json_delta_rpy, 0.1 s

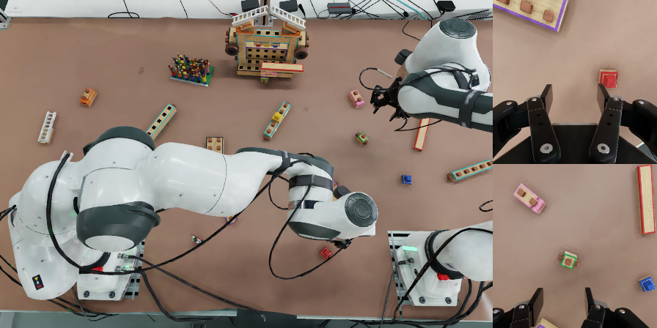R 411 -368 205, 0 -1 -100, -50 -86 1, 51. L 52 -167 112, -2 -1 -100, -71 -70 2, 56. Camera -49 58 1044, 33 1 -95, 1 -100 -1

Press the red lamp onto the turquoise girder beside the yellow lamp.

{"left": {"position": {"x": -12.5, "y": -4.2, "z": -9.0}, "rotation": {"roll": -0.1, "pitch": -0.1, "yaw": -0.4}}}
